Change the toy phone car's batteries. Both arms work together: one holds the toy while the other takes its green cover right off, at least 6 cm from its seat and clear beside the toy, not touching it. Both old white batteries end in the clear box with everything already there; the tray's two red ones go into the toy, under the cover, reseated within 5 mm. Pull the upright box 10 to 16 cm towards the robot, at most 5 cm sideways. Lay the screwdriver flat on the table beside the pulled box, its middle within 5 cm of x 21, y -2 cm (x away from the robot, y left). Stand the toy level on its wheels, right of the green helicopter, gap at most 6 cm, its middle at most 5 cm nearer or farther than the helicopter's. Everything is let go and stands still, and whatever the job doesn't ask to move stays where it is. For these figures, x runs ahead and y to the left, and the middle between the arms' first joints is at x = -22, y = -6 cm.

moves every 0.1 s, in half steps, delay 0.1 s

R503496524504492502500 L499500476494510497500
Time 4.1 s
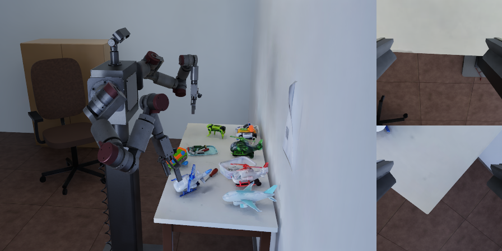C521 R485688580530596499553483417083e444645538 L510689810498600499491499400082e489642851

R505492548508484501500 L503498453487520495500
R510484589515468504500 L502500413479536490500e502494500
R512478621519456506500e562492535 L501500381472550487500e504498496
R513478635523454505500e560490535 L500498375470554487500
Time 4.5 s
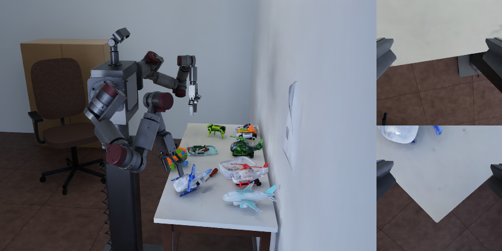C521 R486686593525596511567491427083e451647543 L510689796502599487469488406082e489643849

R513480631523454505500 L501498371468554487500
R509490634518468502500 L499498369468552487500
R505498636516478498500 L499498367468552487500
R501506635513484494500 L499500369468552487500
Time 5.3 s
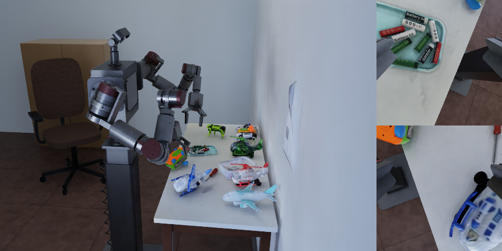C521 R487687648518590539588502453083e470653572 L508688740489582444407472476082e492654831

R493520634511492493500e497540599 L486514391466558488500
R494518625509494493500e489540598 L479522402466560488500
R489516620509494495500 L474526408464562488500
R492510585507496495500 L473528419466558488500
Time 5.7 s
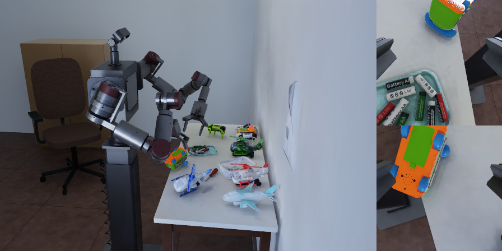C521 R487691675521586546591500458083e470659589 L503692718468568434406483529082e493657817

R496506551506498497500 L471526423469554489500
R499502524e481520524 L480518444479540494500
R501500508e480520520 L490510465488522497500
R498500504 L498504484494510499500
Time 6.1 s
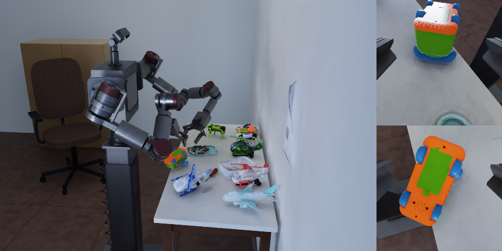C521 R486692684522585549592500460083e468662596 L498697704449558436422499562082e495655801

L502502496
L506502501
R504498502 L504502504
L504502504
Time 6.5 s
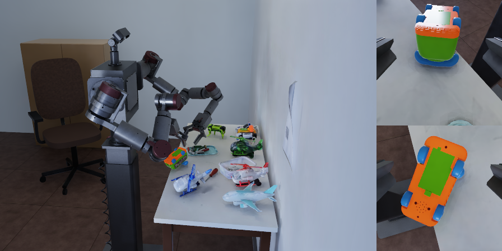C521 R486692684522585549591500459083e467663597 L498697702447557437423500564082e496653798

L504502504
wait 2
L493514491502502498500
L486528479504504498500
L476538468506506497500
L469544461506506495500
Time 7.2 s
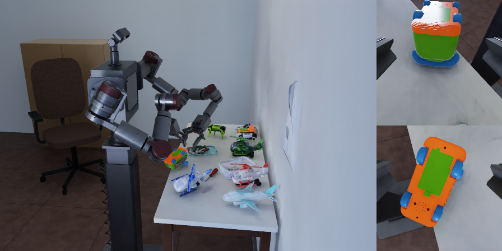C521 R486692684522584549591500459083e467663597 L496701700446558439425500566082e495653795

L467542461
L466540464
L473530475
L480522480
